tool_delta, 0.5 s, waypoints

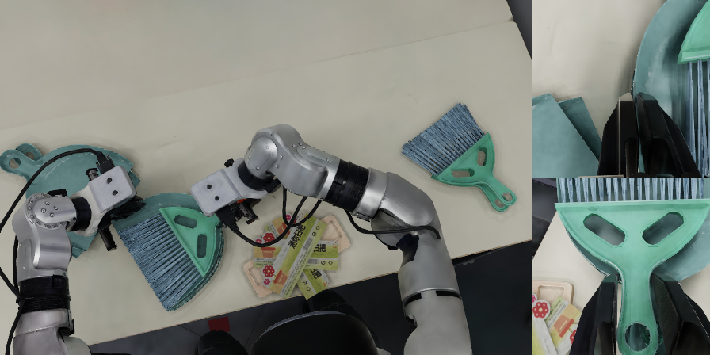R -75 849 176, -52 76 -40, -57 4 82, 24. L -204 871 202, 60 75 29, 45 -1 -89, 3. Camera 937, 0 96 27, 100 0 0

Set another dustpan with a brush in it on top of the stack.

R490512508499500499487 L500500500500500500497
